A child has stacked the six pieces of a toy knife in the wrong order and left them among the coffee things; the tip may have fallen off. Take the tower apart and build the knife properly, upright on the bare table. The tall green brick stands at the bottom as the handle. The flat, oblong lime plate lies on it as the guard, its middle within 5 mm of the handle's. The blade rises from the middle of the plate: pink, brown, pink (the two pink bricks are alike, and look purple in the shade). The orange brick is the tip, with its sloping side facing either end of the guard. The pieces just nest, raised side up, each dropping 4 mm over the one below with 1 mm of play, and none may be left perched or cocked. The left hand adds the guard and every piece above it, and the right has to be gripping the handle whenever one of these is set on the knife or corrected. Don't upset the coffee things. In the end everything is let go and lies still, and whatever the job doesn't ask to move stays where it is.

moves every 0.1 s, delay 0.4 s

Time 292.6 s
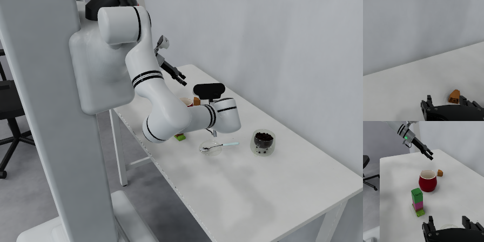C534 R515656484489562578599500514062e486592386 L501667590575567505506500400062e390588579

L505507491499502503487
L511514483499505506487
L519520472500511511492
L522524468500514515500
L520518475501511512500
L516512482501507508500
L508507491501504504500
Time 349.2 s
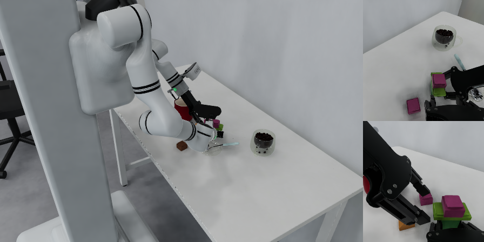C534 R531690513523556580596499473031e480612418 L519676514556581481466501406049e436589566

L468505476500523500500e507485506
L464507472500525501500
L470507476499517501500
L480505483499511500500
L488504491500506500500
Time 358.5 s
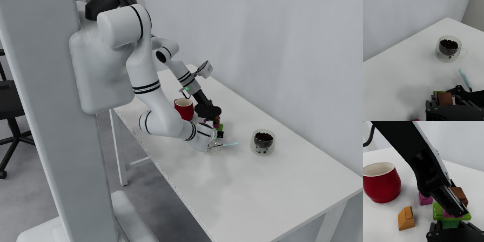C534 R531690513523556580596499473031e480612418 L532673512557580483472499404045e441591558

L483501515501498501500
L481506521502496504500
L480511527502493506500
L487514528502489510500
L495515525502486512500e518490493
L501511520501489510500
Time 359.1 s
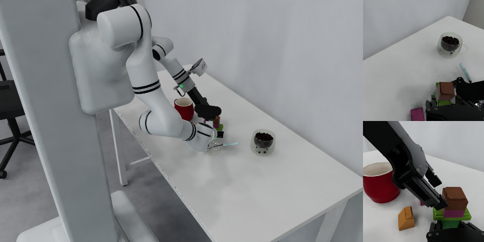C534 R531690513523556580596499473031e480612418 L525672517556581484473500404045e437592562

L501509516501493507500
L501504510501496503500
L500501500
L500499497
hold
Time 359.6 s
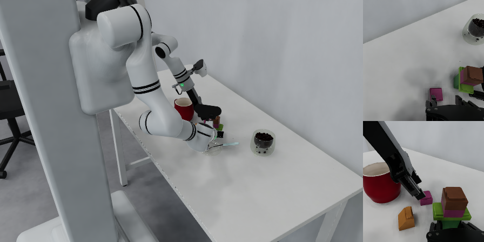C534 R531690513523556580596499473031e480612418 L521679531544590496492500400045e439589562

hold
hold
hold
L503509498
L505517496499501500500
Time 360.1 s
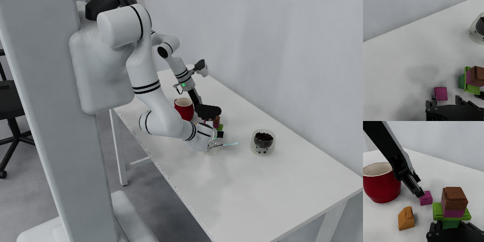C534 R531690513523556580596499473031e480612418 L521680532543590498494500400045e441589561

L506517494
L506513495
L506511497
L506511497e509497489
L506509499e509496491
L507505501500499500500
L504502501
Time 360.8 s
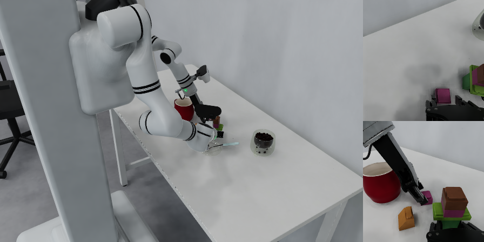C534 R531690513523556580596499473031e480612418 L523687532542591497493500400045e442591556

L501500497
L501499497500500499473
L501499499500500499473
L500501500500501500483
L500501500500500500488
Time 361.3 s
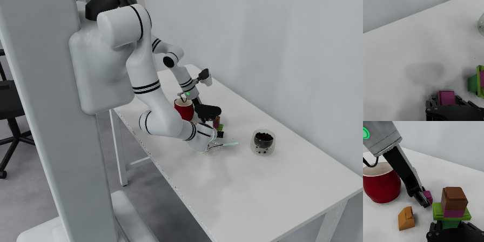C534 R531690513523556580596499473031e480612418 L525690532542591498494500400045e445590553

L499501500500499500488
L499501500500500501488
hold
hold
hold
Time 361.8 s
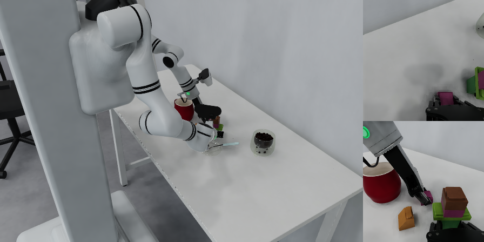C534 R531690513523556580596499473031e480612418 L526690532543590498494500400031e445590553

hold
L499493502
L500486505500500499490
L504478505
L503475505500502498490
L505469500499504496490
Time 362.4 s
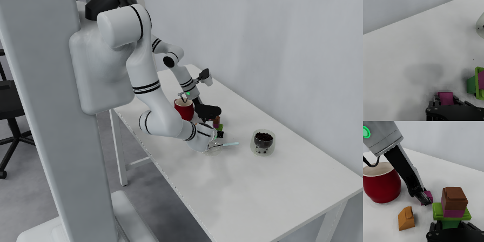C534 R531690513523556580596499473031e480612418 L525690532542591497494500400031e445589553

L505467500498504496490
L504463497497506495490
L504460493495508494490
L504466487494508495490
L505473484494506496490
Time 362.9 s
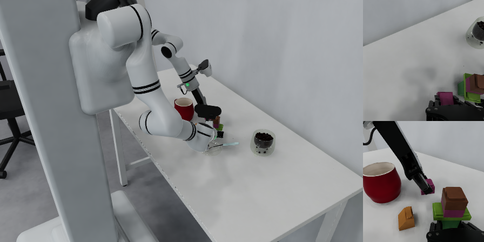C534 R531690513523556580596499473031e480612418 L526678531545589494490498401031e444585561

L506485479495505497490
L508494478497504498490e507497495
L507501478497503499490
L507502477497504498490
L506506485498502498490
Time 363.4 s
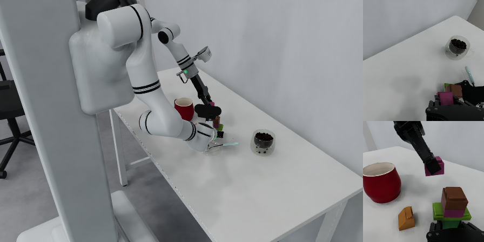C534 R531690513523556580596499473031e480612418 L527663524549585480477491403031e441580569

L505509491
L503506496
L501502498
L501499499
hold
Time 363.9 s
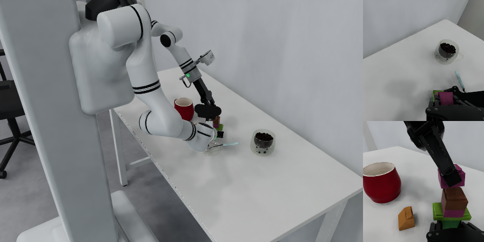C534 R531690513523556580596499473031e480612418 L530664516550583475472488405031e444581566

hold
L501503499500501500490
L500506499499502501490
L500505497
L502501494
L502500493
L502501492
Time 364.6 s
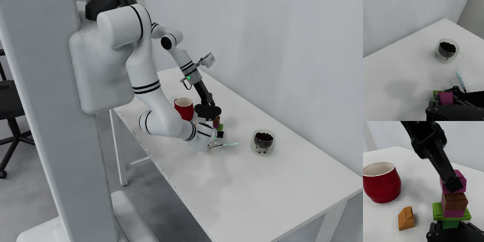C534 R531690513523556580596499473031e480612418 L531667515550583474471488405031e444582564

L501502494505500503490
L500503496510500505490
L499504496512502506490
L498504497512502506490
L497504499507500504490
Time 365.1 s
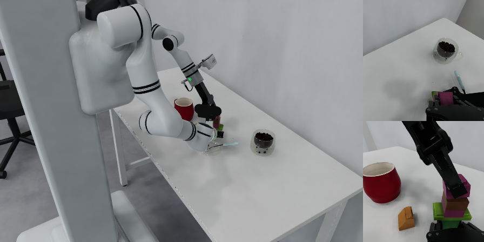C534 R531690513523556580596499473031e480612418 L532667513549583474471487405031e446582562

L497504501503500502490
L498502502
L498501501
L498501501
L498501501e503494501
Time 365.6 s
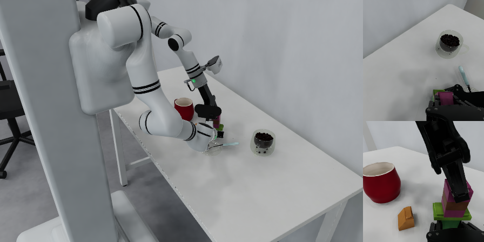C534 R531690513523556580596499473031e480612418 L532668513543589487471500404031e453578554

L498501501e502495501
hold
L499501501
L499501501
hold
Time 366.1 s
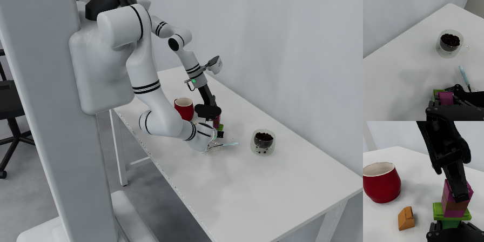C534 R531690513523556580596499473031e480612418 L532668513543590487471500404031e454577554

hold
L499501501500500500515
L499501501500500500515
L500501501500500500512
L501499499
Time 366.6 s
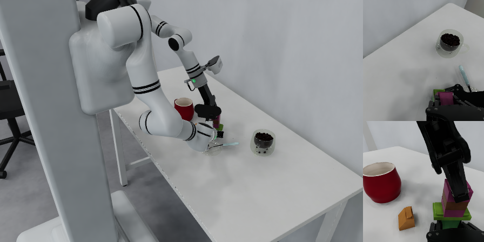C534 R531690513523556580596499473031e480612418 L532668513542590487471500404031e454577554

hold
L501499499
hold
L496498504
L490497508
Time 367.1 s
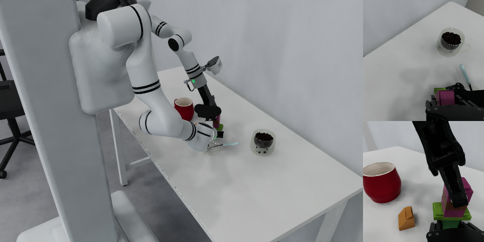C534 R531690513523556580596499473031e480612418 L531669513542590488471500404045e454577554

L486498510
L485499509
L471507507501496501500
L457515509500492501500
L455524508500486501500
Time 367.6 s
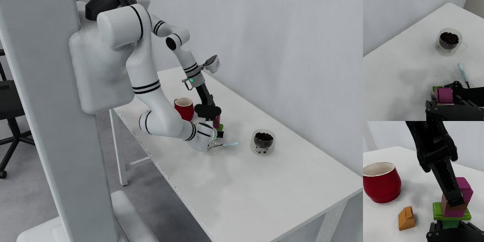C534 R531690513523556580596499473031e480612418 L529668514542590487471500404045e452577557

L461527508501480501500
L470524504501485501500
L478518503501491501500
L489509505501495501500
L495503500
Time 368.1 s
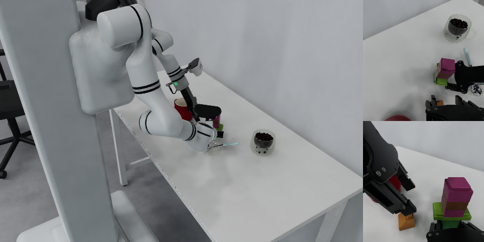C534 R531690513523556580596499473031e480612418 L513674518543590494489499401045e444583564

hold
hold
L505508497
L511517495499501500500
L512521495
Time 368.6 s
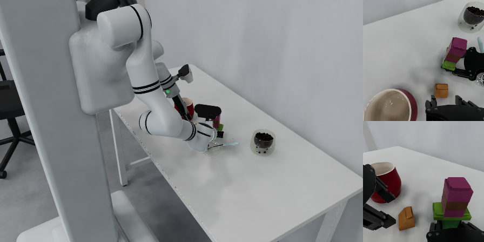C534 R531690513523556580596499473031e480612418 L505680520542591501501501400045e439590561

L510521497
L508515500
L505510501
L503505500
L500502499
L500500498500500500473
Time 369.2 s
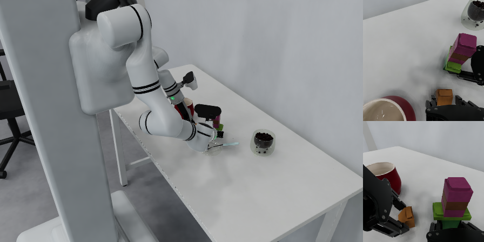C534 R531690513523556580596499473031e480612418 L510688520542591500500500400045e440592557

L500500499500499500473
L500500499500500500483
L500500500500500500488
L500500500500500500488
L500500500500500500488
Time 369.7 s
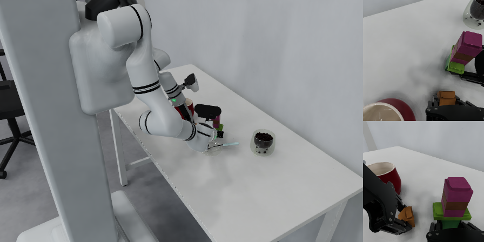C534 R531690513523556580596499473031e480612418 L511690520542591500500500400033e441593555

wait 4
L501491503
L502481506501499500490
L505471507501500498490
L507467505500503498490
L509464504498505497490
L511462504498506496490
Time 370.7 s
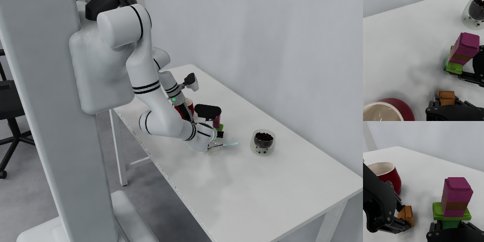C534 R531690513523556580596499473031e480612418 L511688520542591500500500400031e441592557

L512462501497508496490
L514462498496510496490
L518467496494509496490
L521472493494509496490
L521484492495507498490
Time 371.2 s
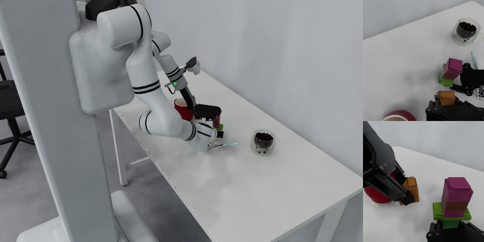C534 R531690513523556580596499473031e480612418 L515671520546589494492497400031e442583565

L520493492496505499490
L520499492496504499490
L520501490496504499490
L513506495497502499490
L507510498
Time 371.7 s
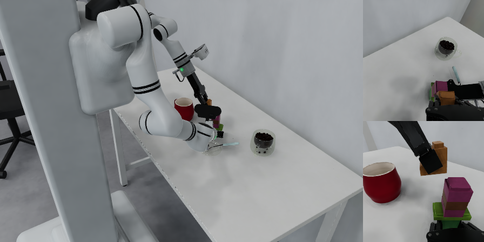C534 R531690513523556580596499473031e480612418 L524658517548585479475490404031e444574570

L501509500
L499504499
hold
hold
hold
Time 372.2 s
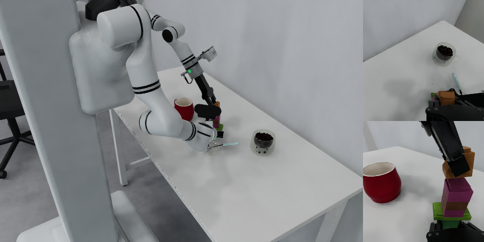C534 R531690513523556580596499473031e480612418 L531660515549583473470487405031e447574567

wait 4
L500503499
L500506499
L500506498
L501504496
L502501495
L502501494
L501502495505499502490
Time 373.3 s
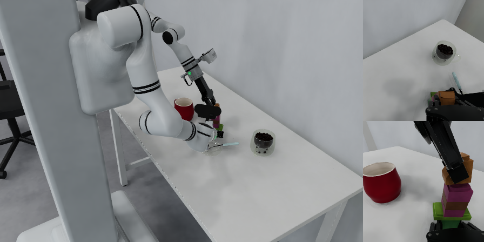C534 R531690513523556580596499473031e480612418 L531662514548583473470486405031e447576566

L500503497510499505490
L499504498513502506490
L499504498512501506490
L498504500507500504490
L497504501503501502490
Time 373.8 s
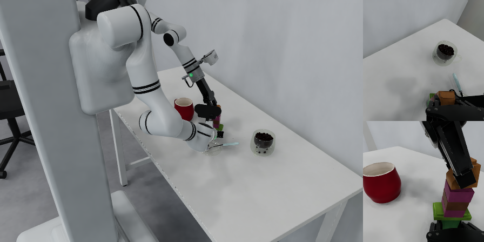C534 R531690513523556580596499473031e480612418 L532663513548585477473489404031e450575562

L497502502
L498501501
L498501501
L498501501
L499501501
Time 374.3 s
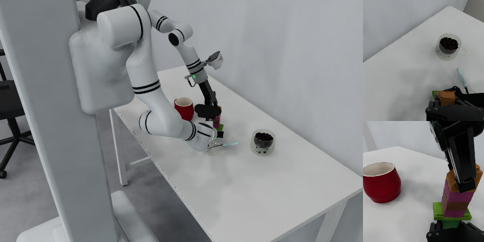C534 R531690513523556580596499473031e480612418 L532664512542590487472500404031e456572555

L499501501
L499501501
hold
hold
hold
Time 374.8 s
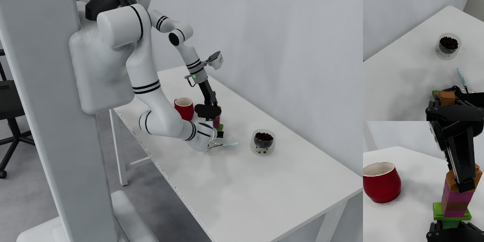C534 R531690513523556580596499473031e480612418 L532664512542590487471500404031e456572555

L499501501500500500515
L499501501500500500515
L499500501500500500512
L502498500
L502498500
L502499501
L502499500
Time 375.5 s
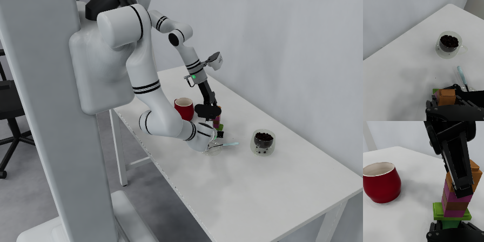C534 R531690513523556580596499473031e480612418 L531664513541590488471500404043e456572555

L500494502
L499490504
L497489504
L496489503
L496489503
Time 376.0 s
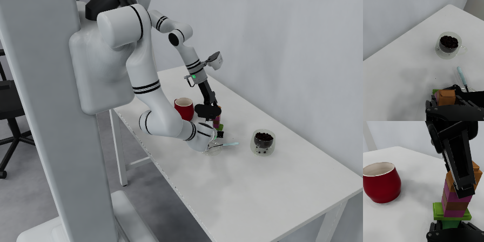C534 R531690513523556580596499473031e480612418 L531664513541590487471500404045e456571555

L497488505501499500500
L495481505
L494473504
L493471505
L491472505
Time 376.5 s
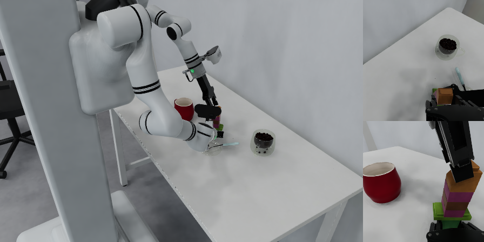C534 R531690513523556580596499473031e480612418 L530658514541590487472500404045e455568559

L490474501
L490474498
L494485499
L499495501
hold
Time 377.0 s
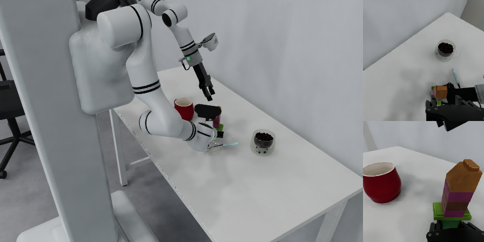C534 R531690513523556580596499473031e480612418 L526646515541590488472500404045e454561564

hold
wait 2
R500500500500500500514
R500500500500500500514
R500500500500500500511
hold
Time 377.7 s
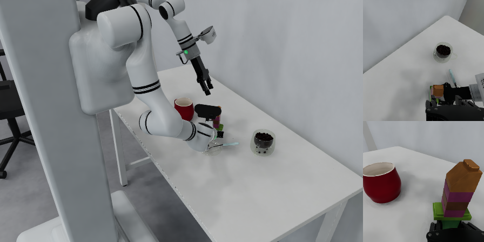C534 R531690513523556580596499473031e480612418 L524641515542590488472500404045e453557566

hold
hold
hold
R499498490
R498496481499500499500
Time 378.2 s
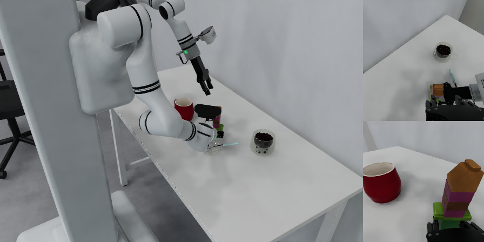C534 R531690513523556580596499473044e480612418 L524641515542590488472500404045e453557566

R497494474
R497490473
R496488473
R496487474
R495487480
R495488484500501500500
R497494490
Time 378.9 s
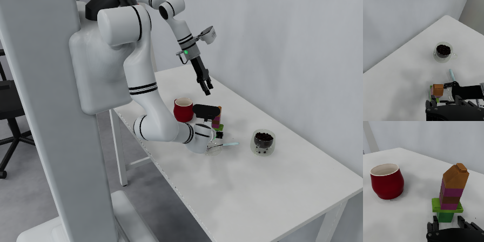C534 R529685505523555580596499473044e477610409 L524641515542590488472500404045e453557566

R500500495e503496494
Re506497496
R502499499
R502500499
hold
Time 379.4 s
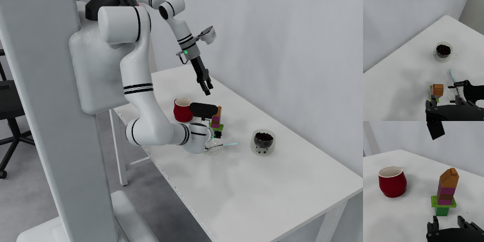C534 R526680499523555580596499473044e474607400 L524641515542590488472500404045e453557566

hold
hold
hold
hold
hold
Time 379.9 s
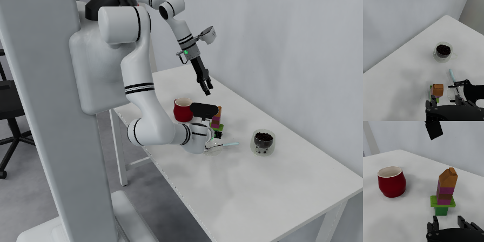C534 R527680498524555580596499472044e476606399 L524641515542590488472500404045e453557566

hold
hold
hold
hold
hold
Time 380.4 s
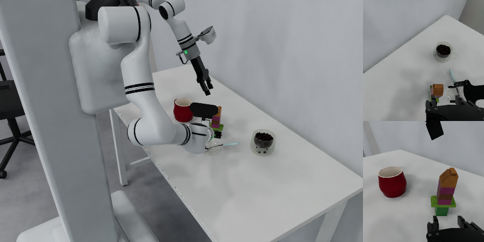C534 R526680498523555580596499473044e476606399 L524641515542590488472500404045e453557566

hold
hold
hold
hold
hold
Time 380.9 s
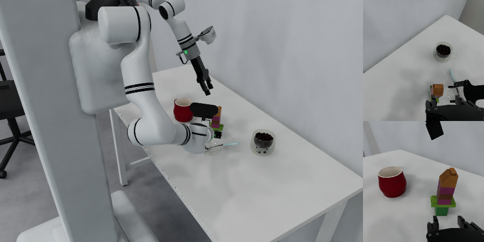C534 R527680498523555580596499472044e476606399 L524641515542590488472500404045e453557566

done
